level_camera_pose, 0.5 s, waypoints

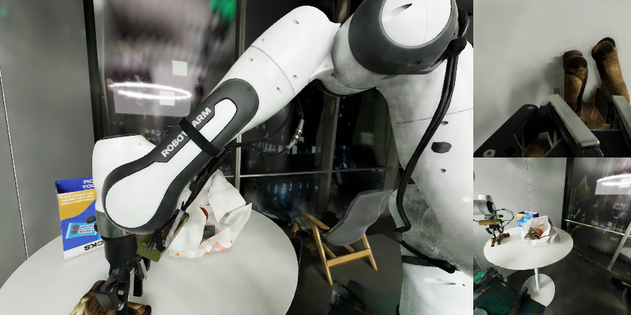R -209 364 351, 0 100 1, -10 1 -99, 44. Camera 436, 1 14 99, 100 -4 0
R448591338500600501490501401044

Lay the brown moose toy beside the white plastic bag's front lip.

R447598338498600503491502400044
